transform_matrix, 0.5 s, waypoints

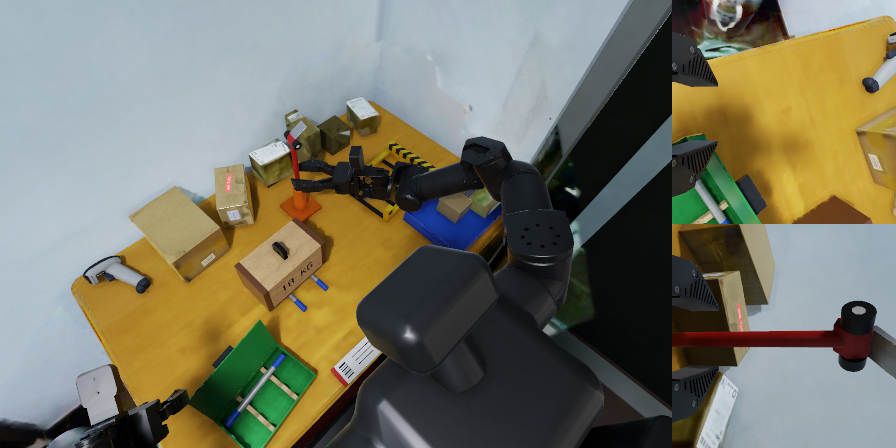R 649 -238 166, 82 56 -14, 57 -82 0, 53. L 334 352 221, 40 -14 -91, -34 -94 0, 52. Camera 21 188 1002, 41 -38 -83, -68 -73 0
right matrix: 0.117 0.566 0.816 0.649 0.079 -0.824 0.561 -0.238 0.990 -0.002 -0.141 0.166; gripper: 0.053
left matrix: 0.850 -0.344 0.399 0.334 -0.313 -0.939 -0.143 0.352 0.423 -0.004 -0.906 0.221; gripper: 0.052

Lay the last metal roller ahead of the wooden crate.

right matrix: 0.117 0.566 0.816 0.626 0.079 -0.824 0.561 -0.254 0.990 -0.002 -0.141 0.171; gripper: 0.055
left gripper: 0.053
